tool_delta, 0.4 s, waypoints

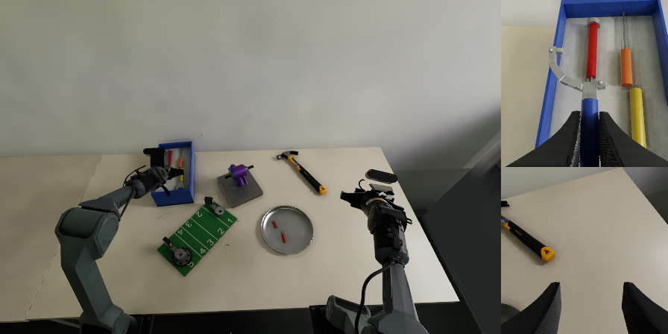R 349 630 414, 25 65 72, 94 1 -33, 47. L -340 750 612, -19 69 70, 98 10 16, 13. Camera 895, 0 77 64, 100 0 0

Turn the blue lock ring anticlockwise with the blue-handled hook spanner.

R500500500500500500499 L468503530500499506487
